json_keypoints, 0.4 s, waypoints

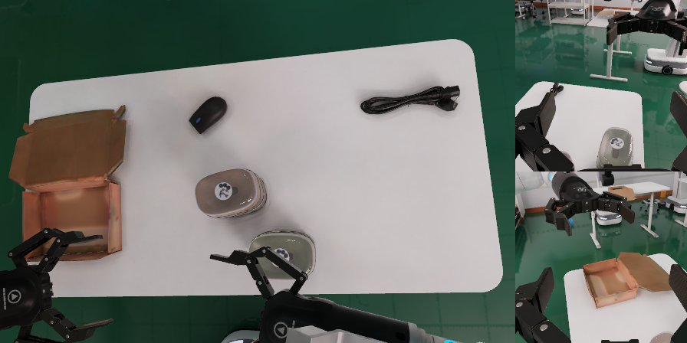R 359 -59 458, 17 98 -11, 98 -18 -4, 103. L 379 62 450, 22 -97 -12, -97 -23 3, 103. Camera 456 -200 894, 13 16 -98, 2 -99 -16
{"right": {"points": [338.3, -176.3, 471.4, 298.5, -47.9, 460.1, 419.6, -69.8, 455.5]}, "left": {"points": [353.0, 178.2, 465.2, 319.4, 48.2, 452.5, 439.3, 76.0, 448.5]}}

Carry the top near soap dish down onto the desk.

{"right": {"points": [344.2, -182.0, 449.9, 298.9, -59.6, 415.7, 420.8, -77.1, 413.6]}}
